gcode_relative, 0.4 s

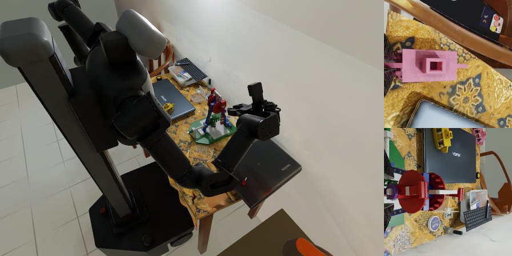R 453 -102 245, -3 85 -52, 100 5 1, 29. L 61 552 35, 42 28 -86, 53 -85 -2, 6. Camera -62 -707 959, 30 60 -74, 89 -45 0

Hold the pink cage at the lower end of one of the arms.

T1 G91 G1 X0.0 Y0.0 Z0.0 A0.0 B0.0 C0.0 S29.8
T2 G91 G1 X0.0 Y-2.4 Z89.0 A-0.3 B0.0 C0.0 S0.0
